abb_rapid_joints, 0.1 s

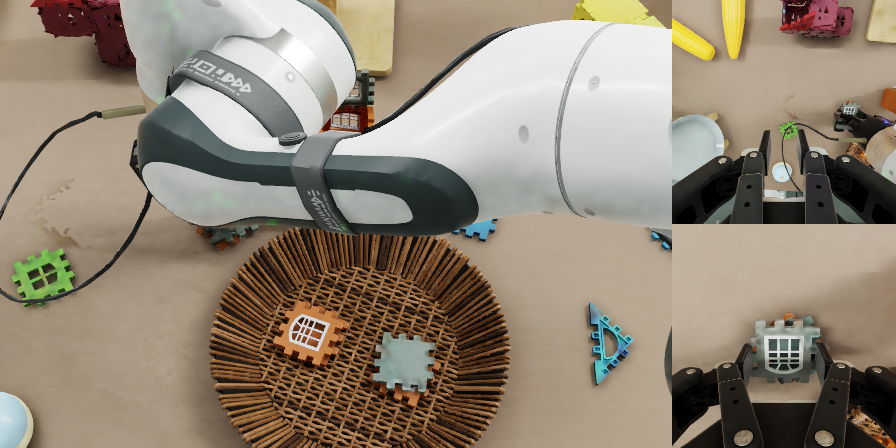R joints 21 44 33 -81 -24 118 59, 500 140 27, 1 1 -100, -2 -100 -1, 54. L joints -3 1 -6 -94 0 95 -10, 563 327 308, 0 0 -100, 5 -100 0, 28. Camera -7 2 867, 50 2 -86, 4 -100 0
T_ROB_R: MoveAbsJ [20.6,43.6,32.6,-80.6,-24.2,117.7,58.7], vmax, fine, tool0;
T_ROB_R: g_MoveTo 53.8;
T_ROB_L: MoveAbsJ [-2.9,1.1,-6.1,-94.3,0.4,94.8,-10.0], vmax, fine, tool0;
T_ROB_L: g_MoveTo 27.6;

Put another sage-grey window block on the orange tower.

T_ROB_R: MoveAbsJ [19.5,38.9,34.5,-81.3,-22.2,113.1,58.4], vmax, fine, tool0;
T_ROB_R: g_MoveTo 14.0;
T_ROB_L: MoveAbsJ [-3.3,0.3,-6.4,-95.3,0.3,95.0,-10.8], vmax, fine, tool0;
T_ROB_L: g_MoveTo 28.2;
